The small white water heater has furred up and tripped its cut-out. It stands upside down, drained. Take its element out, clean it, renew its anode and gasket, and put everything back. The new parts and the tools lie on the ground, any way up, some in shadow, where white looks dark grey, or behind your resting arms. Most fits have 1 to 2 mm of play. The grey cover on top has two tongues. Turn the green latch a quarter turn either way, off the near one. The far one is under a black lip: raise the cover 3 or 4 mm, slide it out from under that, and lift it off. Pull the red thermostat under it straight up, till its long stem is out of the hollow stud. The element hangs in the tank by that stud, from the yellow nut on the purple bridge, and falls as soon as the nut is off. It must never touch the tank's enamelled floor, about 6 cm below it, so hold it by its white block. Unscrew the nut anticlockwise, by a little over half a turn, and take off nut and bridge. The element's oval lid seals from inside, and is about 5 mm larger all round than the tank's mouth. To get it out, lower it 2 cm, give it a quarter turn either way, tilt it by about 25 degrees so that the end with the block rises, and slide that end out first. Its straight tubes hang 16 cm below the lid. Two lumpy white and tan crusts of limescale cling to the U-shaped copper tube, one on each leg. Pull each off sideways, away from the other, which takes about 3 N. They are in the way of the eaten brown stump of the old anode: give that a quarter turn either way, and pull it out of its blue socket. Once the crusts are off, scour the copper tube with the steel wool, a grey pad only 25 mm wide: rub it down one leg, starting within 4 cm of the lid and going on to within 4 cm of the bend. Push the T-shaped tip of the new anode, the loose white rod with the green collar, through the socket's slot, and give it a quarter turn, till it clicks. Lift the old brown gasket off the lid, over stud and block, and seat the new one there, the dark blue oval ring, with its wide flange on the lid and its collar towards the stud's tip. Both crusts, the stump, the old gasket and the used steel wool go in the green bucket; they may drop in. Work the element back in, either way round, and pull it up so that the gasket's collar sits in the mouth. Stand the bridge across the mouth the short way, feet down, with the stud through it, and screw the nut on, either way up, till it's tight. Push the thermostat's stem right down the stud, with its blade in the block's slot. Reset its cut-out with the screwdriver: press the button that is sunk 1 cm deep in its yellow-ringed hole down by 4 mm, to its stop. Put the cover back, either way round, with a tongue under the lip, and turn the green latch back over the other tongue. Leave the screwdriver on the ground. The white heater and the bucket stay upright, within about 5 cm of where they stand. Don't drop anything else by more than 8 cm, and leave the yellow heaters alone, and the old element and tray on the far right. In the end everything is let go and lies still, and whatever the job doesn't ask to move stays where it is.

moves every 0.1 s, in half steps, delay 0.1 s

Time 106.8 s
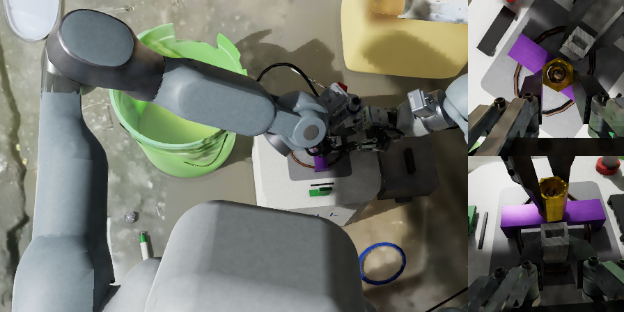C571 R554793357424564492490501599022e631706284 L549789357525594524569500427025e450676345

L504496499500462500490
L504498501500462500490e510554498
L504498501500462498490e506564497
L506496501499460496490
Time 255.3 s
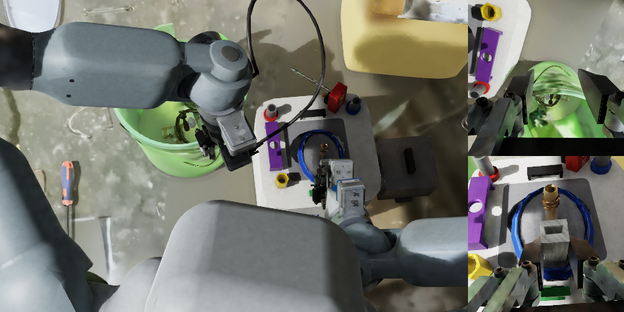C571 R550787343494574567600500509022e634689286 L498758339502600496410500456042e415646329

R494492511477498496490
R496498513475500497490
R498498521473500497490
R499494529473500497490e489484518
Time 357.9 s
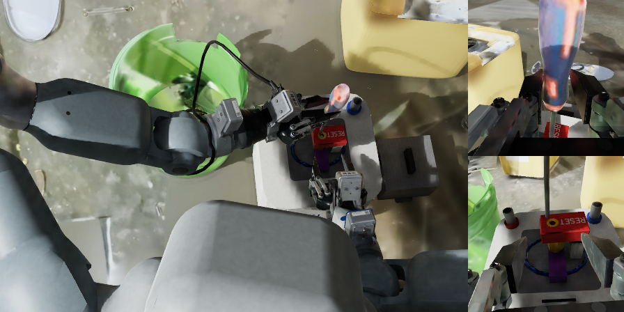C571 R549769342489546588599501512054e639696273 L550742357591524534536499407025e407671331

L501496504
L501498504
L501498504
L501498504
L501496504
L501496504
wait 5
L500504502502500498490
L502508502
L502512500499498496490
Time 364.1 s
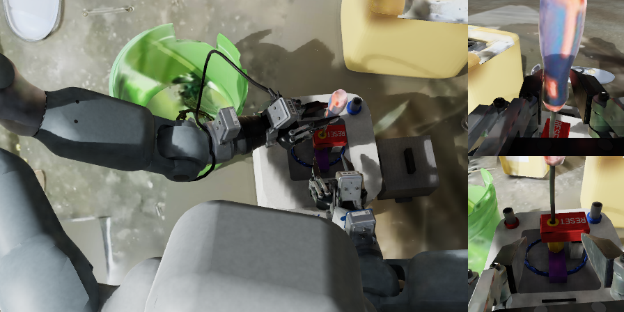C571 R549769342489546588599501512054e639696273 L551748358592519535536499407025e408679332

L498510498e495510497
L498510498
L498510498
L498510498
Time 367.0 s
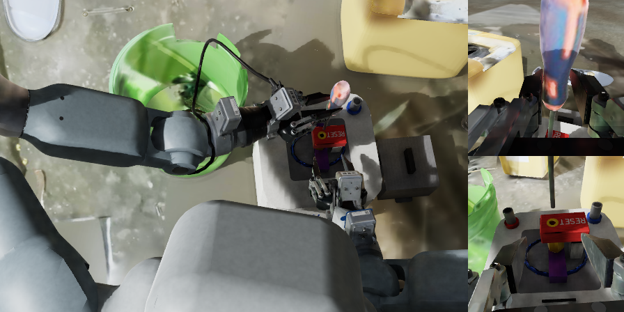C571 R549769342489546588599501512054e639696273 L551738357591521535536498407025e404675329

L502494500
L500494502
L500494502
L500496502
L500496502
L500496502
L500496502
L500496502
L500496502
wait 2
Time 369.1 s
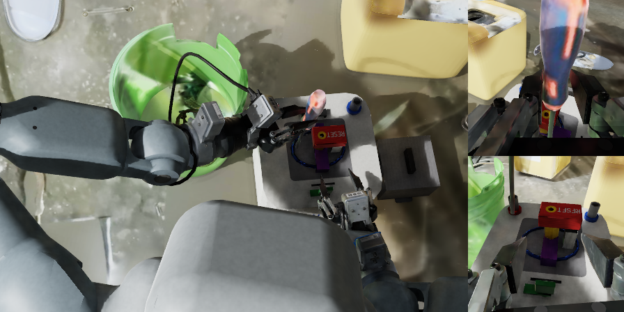C571 R552769334481543588596489526054e644691259 L539745353586535537543489411025e394674321

R522528488505482483500 L452556470479492510490
R521520494504490487500 L467540478485494507490
R517518495504488489500 L467540476487494508490
R517520491506482487500 L458548471484492511490
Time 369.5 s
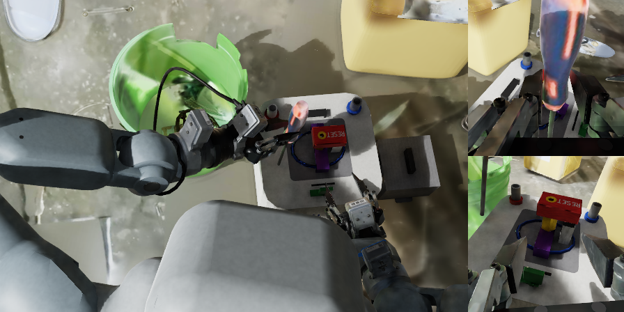C571 R554772332475542587591480536054e645688254 L531753350582543538548483414025e390675316

R528526489505482485500 L447558467480492512490
R519518494502490489500 L467538476487496508490e479512477
R519516494504490491500 L467538476487494508490e481514477
R515516491506482489500 L460542473483492509490
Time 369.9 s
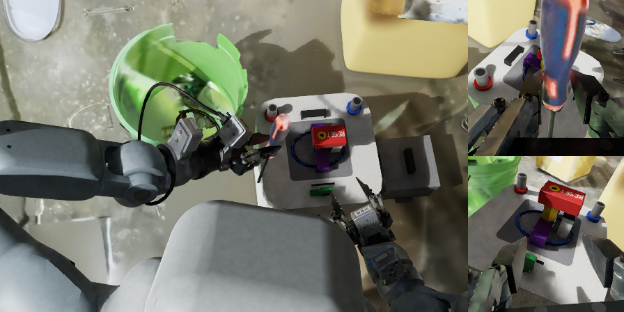C571 R557776330468541586585471545054e646685248 L523761345577552537554478419025e386676311

R529526491505482485500 L449552467480492512490
R522514498504490489500 L465536476487494508490
R520514496504488491500e501492471 L467536476487494508490
R517514493506482489500 L456544470483492509490
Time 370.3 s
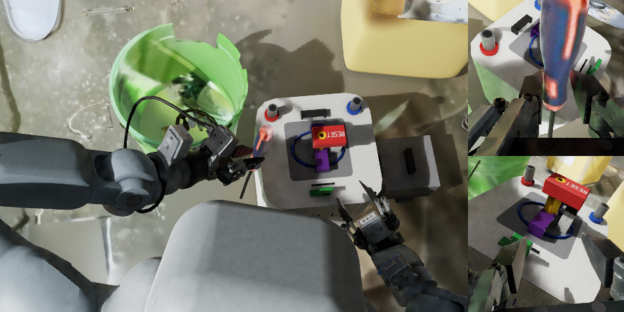C571 R559779328461540583576464553054e646683243 L515769341572560535560473424025e383677307

R529520492505482485500 L445554466482492512490
R520512496502488491500 L465536474487494508490
R520510500504488491500 L467536474487494508490
R518512499506482489500 L456544470484492511490e482512471
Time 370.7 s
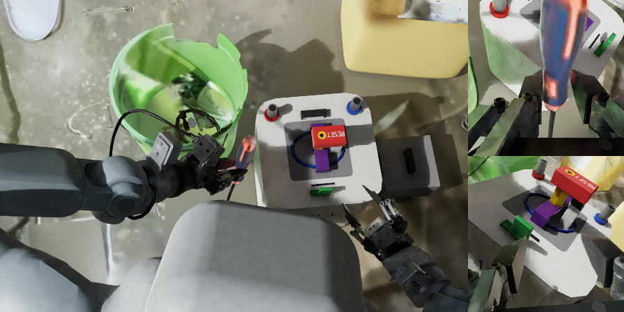C571 R562782326455541579567456561054e646681238 L507776337566567533565471430025e380678302

R526518499506482487500 L443554466482490512490e479514465
R523510502504490491500 L465532478489494506490
R520510500504488491481 L465534478487494508490
R518510499506482487481 L452544474484492511490
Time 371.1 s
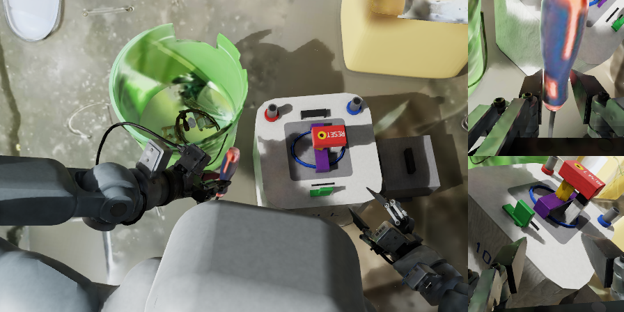C571 R565784325449542575556450566050e646680235 L499783333560574530571468437025e377679298

R529514501505480485486 L440552473484490511490
R521508504504488491500 L459536479489492508490
R523508506504488491500 L459538479487492508490
R521510502504482487500 L451544477486492511490
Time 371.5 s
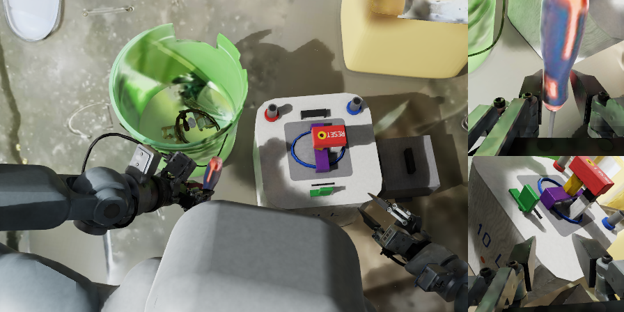C571 R569787324444545570544445571036e646679233 L490790330554580527576468444025e376679294

R529512505505482485500 L438554475484490513490
R520506506504490491500 L460536483489494508490
R520508506502488489500 L459536485487494508490e493510483
R521510504504482487500 L446544486486492511490e492510481
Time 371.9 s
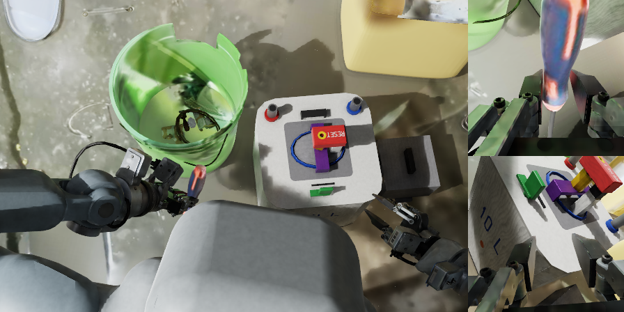C571 R572789324440548564531440574036e646679233 L481798326547585522581468451025e374679292

R530508511505482485500 L437550488486488513490
R522508506504488489500 L458534492489492508490
R520504508504488489500 L458534494489494508490
R522508508504484487500 L446542494486492511490
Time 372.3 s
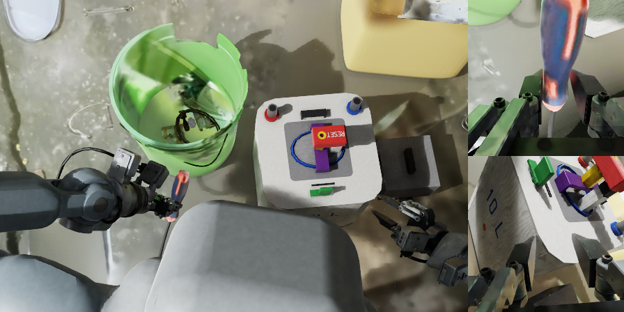C571 R576791324438552558517436575036e646679233 L472805326540590518586470458025e374680290

R527508515503482485500 L434550496484490513490
R518506511502488489500 L457534496491494508490
R517502513504488489500 L455532498491494508490
R518506511503482485500 L445540500485492509490
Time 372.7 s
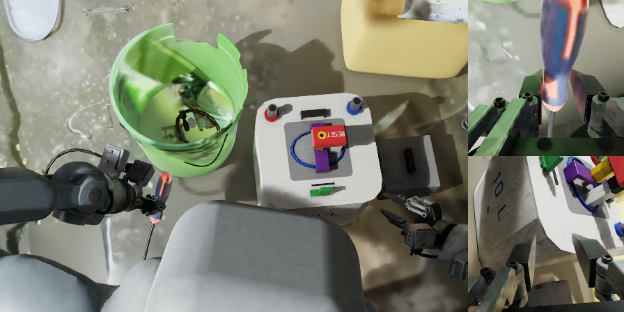C571 R580793325437557553503434575036e646679234 L462812326534593514590472465025e374681291

R524506518503480483500 L432548507484490511490
R515502515502488489500 L454532505491494508490
R515502515502488489500 L454530505491494508490e503510504
R519508515503484485500 L446538506487492508490
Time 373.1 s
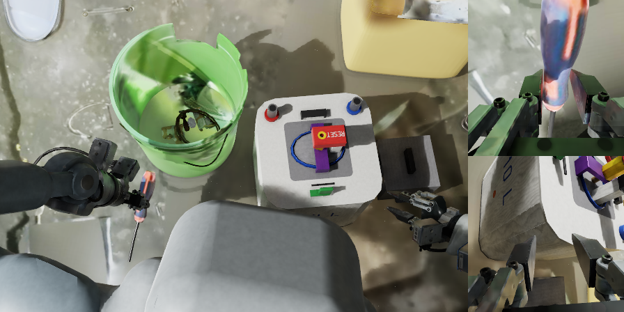C571 R583794327437562547490434574036e646679235 L453818328529595509593475472025e375681292

R523506522505482483500 L434544517486488511490
R515502515502488489500 L458528512491492508490
R514502518502488489500 L456526512491492508490
R516506517501484486500 L447532512487490508490
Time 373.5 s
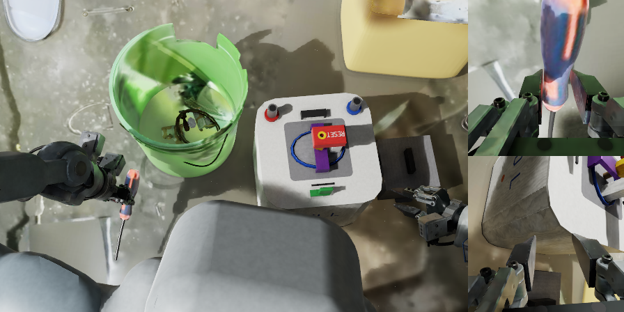C571 R587795329438567541477434572036e647679238 L443824331523597504595478480025e376682295

R519506523503480483500 L433540523488488510490
R514502518504488489500e500508510 L456528514491492508490
R514504518502488489500e500508510 L454528513491492508490
R515510515501484486500 L445532512489490508490
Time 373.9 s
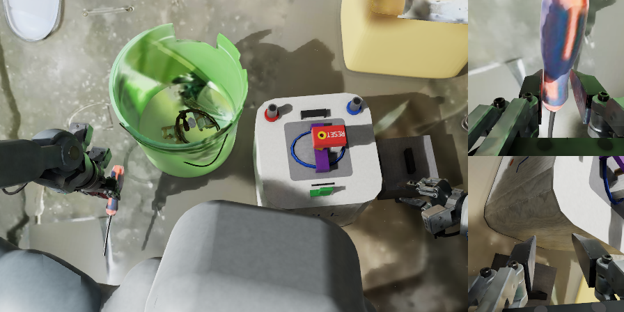C571 R590797332441573535461437567036e647679242 L433830335518598497598482489025e378684300

R517510523503482483500 L430538519488488510490
R509504517502488489500 L453526511491492508490
R510504519502488489500 L451526511493492507490
R514510520501484486500 L443532509489488508490
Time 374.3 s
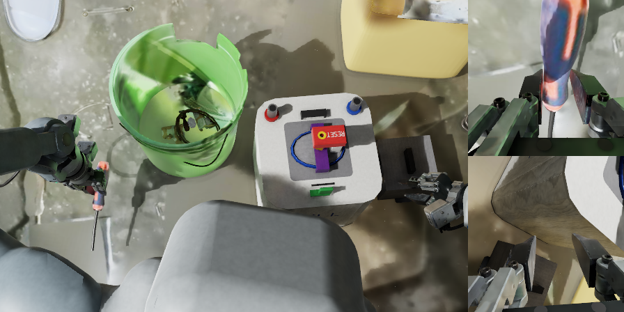C571 R593799334445578530449440562036e646680246 L423835339514599493599486497025e381686304

R515508526503482483500 L427536514490486510490
R510504519502488489500 L450524507493492507490
R508506519500488490500 L450526505493492507490e522506530
R512510520501484484500 L444530506489490508490e529512537
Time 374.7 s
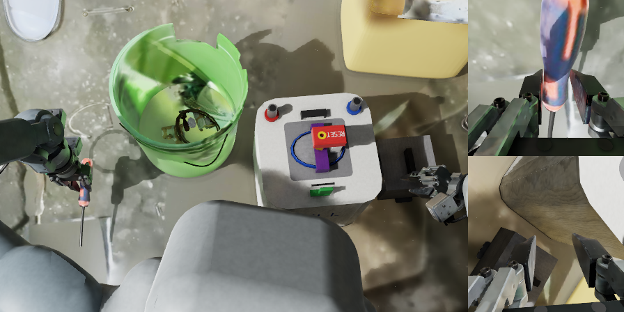C571 R595801337449582526439444556036e646680251 L414840342511599489599490504025e384688307

R513510526503480481500 L422534517490490514490
R508504519502488489500 L445522510496492509490
R510508522502486487500 L456536502495494507490
R517516523501480482500 L456550502493494507490e542536537
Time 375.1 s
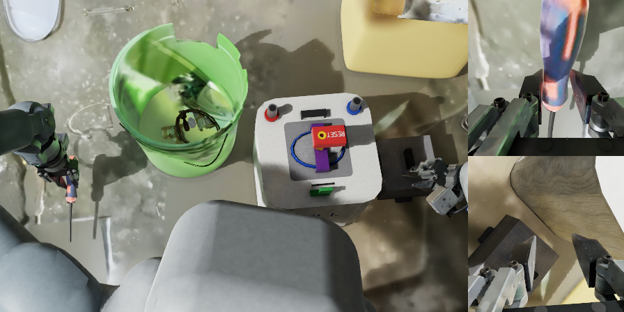C571 R598803341457588521426452547036e645680258 L403846345506599486599496512025e389692314

R511512526501480484500 L456548502493494507490e544534537
R513514528501478482500e488488553 L467544498497498507490
R520520531502474477500e483486562 L480546494
R519522535503470475500 L494540489
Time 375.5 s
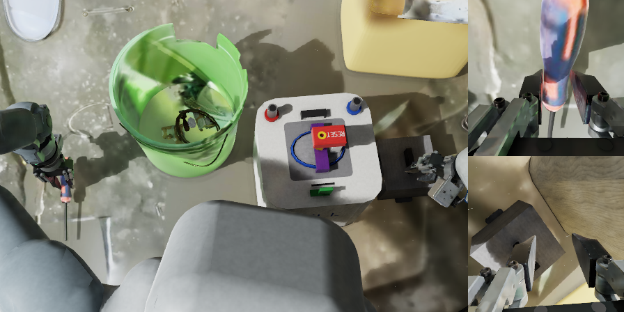C571 R601807346467593515413463533036e643680267 L399855347504599484599499514025e396698319

R522524532501472473500 L494530491
R520524531501472473500 L495516495498500500538e521510514
R520522533501470473500 L499508494498500500538e519502517
R520524533501470473500e465484572 L493502495498502502532
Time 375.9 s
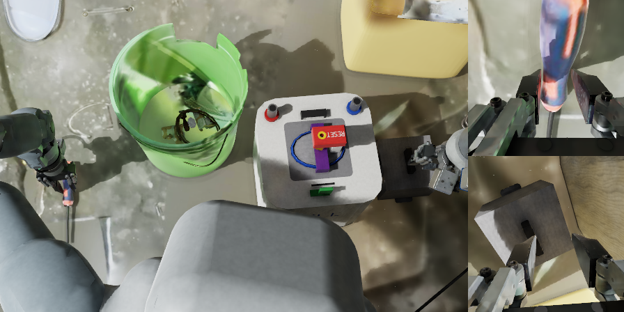C571 R605812352482598511403481513036e638679279 L399859346504599484599499514048e399702320

R518524533501470473500e459482575 L493500497498500502513
R519520535501470473500 L497502496
R519520537501472475500 L499502496
R510512522501484486500 L499476494e500472510
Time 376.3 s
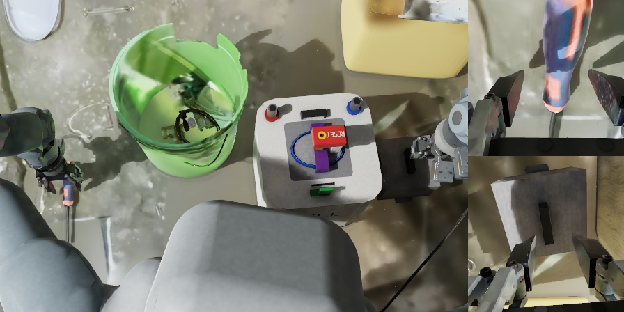C571 R609816360498599511400499492036e632676291 L398858346503599484599499515061e399700321

R503506504499496496500e479482528 L499454494e489448506
R504502497e482476524 L497462496
R503498504 L499468492
R503498504 L500468488
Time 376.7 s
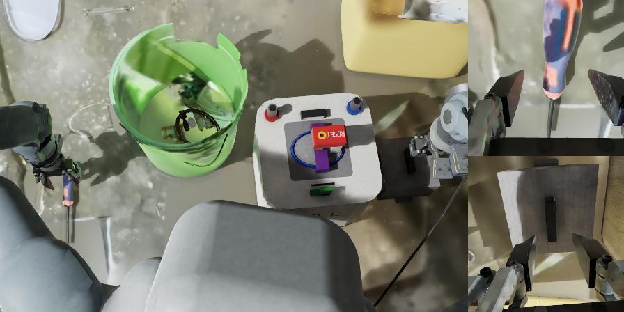C571 R610817360500599510400501490036e628675296 L398851346503599484599499515061e398694322

L499466492
Re483482519 L500472492e501468508
Re480478522 L499480492e508474513
R503498504 L497484494
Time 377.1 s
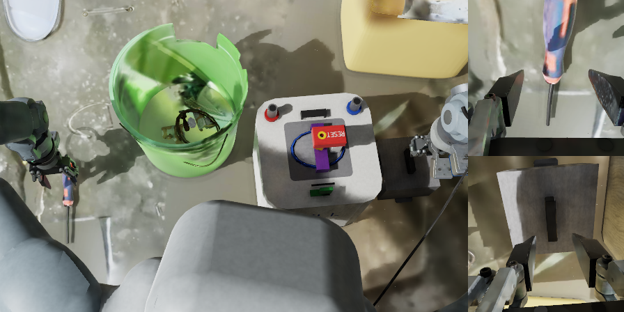C571 R609817360499599510400500490036e627673297 L398845346503599484599499515061e396688321

L499486494
L499486492
Re485484515 L496486491
Re481482520 L496486491e510480512
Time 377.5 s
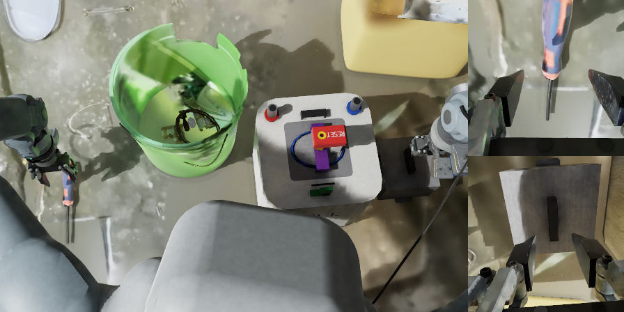C571 R609818360499599510400500491036e625671299 L398842346503599484599499515061e396685322

R502496502 L497490493e517482517
R504498499 L495496493
L497500493
L499502494
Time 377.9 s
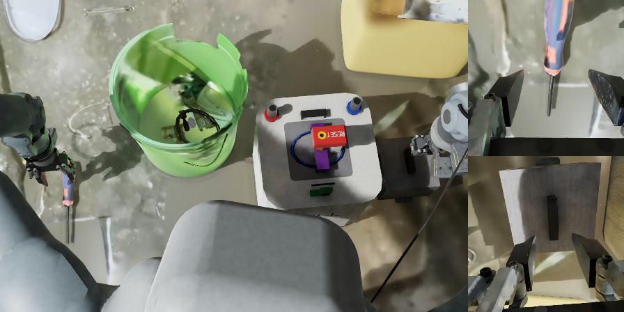C571 R610817360500599510400501490036e624670301 L398841346503599484599499515061e398683324

L499500494
L499500494
L499502494
L499502494
L497502494
L497502494
L499502494
L499502494
L499502494
L499502494
R498524502 L499502494
R497548505 L497502493
R500560502 L497502494
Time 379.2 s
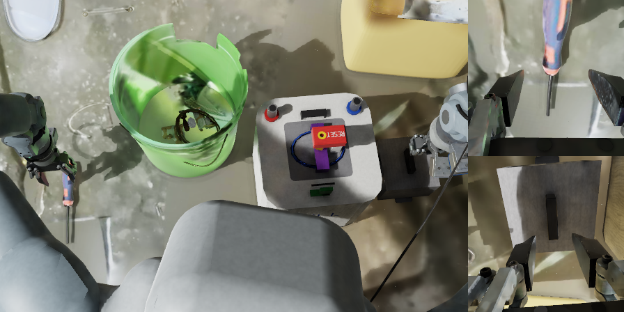C571 R609821360499599510401500490036e622672302 L398841346503599483599499514061e398683324

R502552502 L497500496
R503538504
R503530504
R503524504
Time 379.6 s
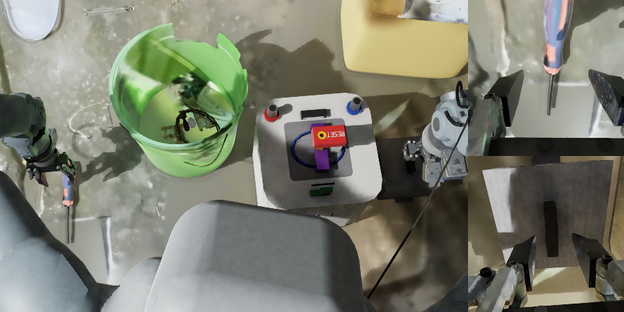C571 R609829361499599510400500490036e620678305 L398841346503599483599499514061e398683324

R503522504e486512513
R502514502e486506513
R506512501
R508514500
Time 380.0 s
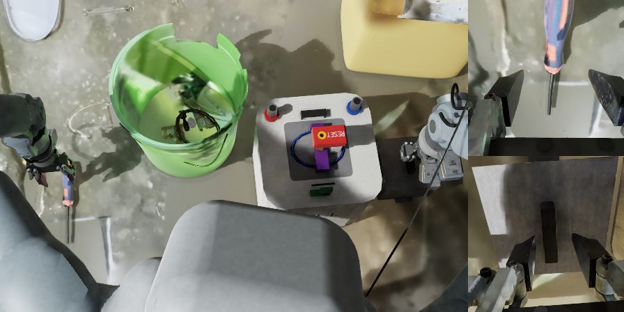C571 R608832361499599510400500490036e618681307 L398841346503599483599500514061e398683324

R504518501
R502518500
R502512502
R500506502500498500464
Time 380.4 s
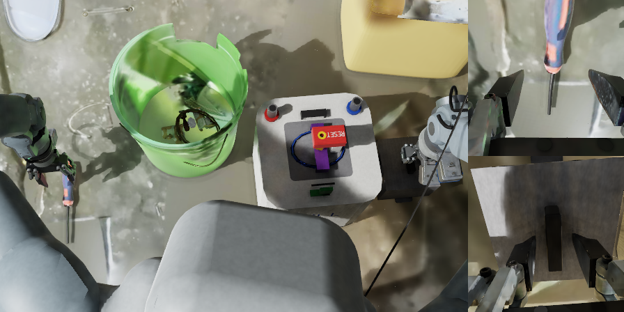C571 R609835361500599510400501490036e617683308 L398841346503598483599500514061e398683324

R500502502500498500464
R502502502500500500475
R504502501500500500487
R504502499500500500487
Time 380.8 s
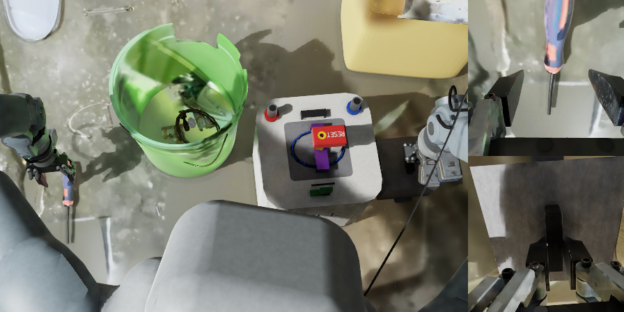C571 R608835362499599510401500489014e617683308 L398841346503598483599500514061e398683324

R504502499500500500487
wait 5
R502466500
R502432500
R503396504501504494490
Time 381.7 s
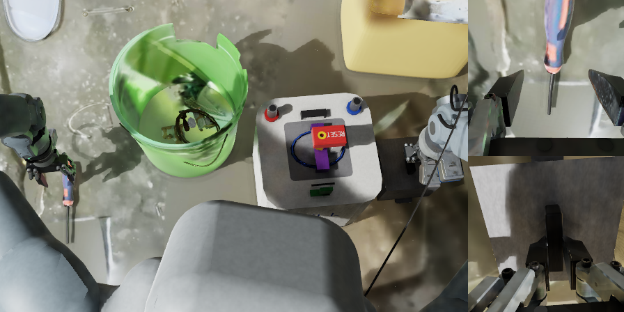C571 R609830361499600509401500489014e618678306 L398841346503598483599500514061e398683324

R499380506502506489490
R490376502502504491490
R490376500504502491490
R491378496504502489490
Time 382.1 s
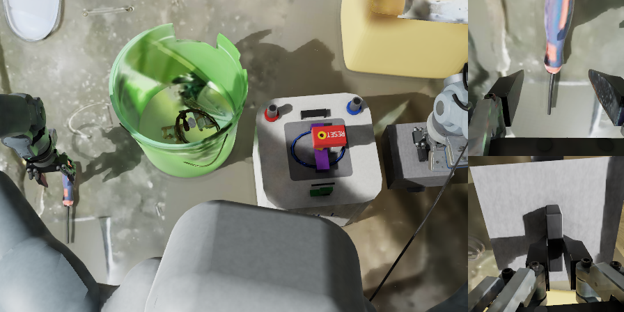C571 R609806362507599511401508493014e622661300 L398841346503598483599500514061e398683324

R485378497506502491490
R478378494509502492490
R477380488507504493490
R462384483505502493490e485416462
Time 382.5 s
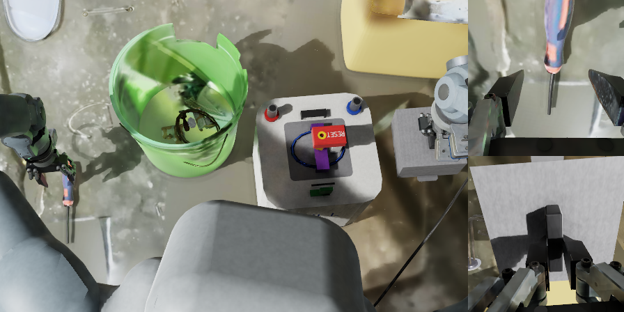C571 R606783360514598515401515497014e623645292 L398841346503598483599500514061e398683324

R454388484505502495490e475416466
R440394483
R434400482
R421408480504498501490
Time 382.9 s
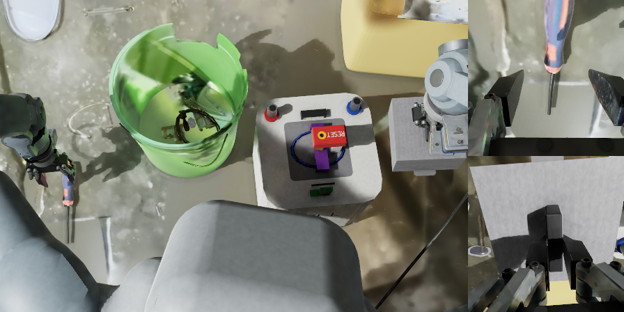C571 R595763356516597516401517499014e619631286 L398841346503598483599500514061e398683324

R415414483507498503490
R420434487505498503490
R429450491503498504490
R435460492503498504490
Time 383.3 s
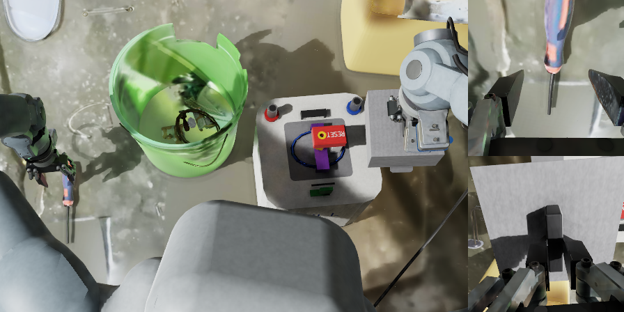C571 R579750353513597518401514500014e613622282 L398841346503598483599500514061e398683324

R457472496
R451482499499496504490
R439488499495496507490
R425486504495494507490
